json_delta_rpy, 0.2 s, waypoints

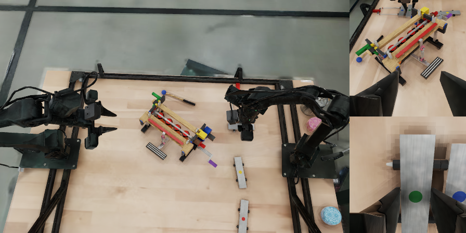R 148 -257 16, -1 0 -100, 100 1 -1, 28. L 47 229 244, 16 -79 -59, -99 -14 -8, 42. Camera -305 29 1070, 42 0 -91, 3 -100 2

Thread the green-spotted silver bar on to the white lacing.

{"right": {"position": {"x": 18.6, "y": 0.8, "z": 0.7}, "rotation": {"roll": -0.1, "pitch": 0.0, "yaw": 0.0}, "grip": 0.00}, "left": {"position": {"x": 0.1, "y": 0.0, "z": -0.1}, "rotation": {"roll": 0.0, "pitch": 0.1, "yaw": 0.0}, "grip": 0.53}}
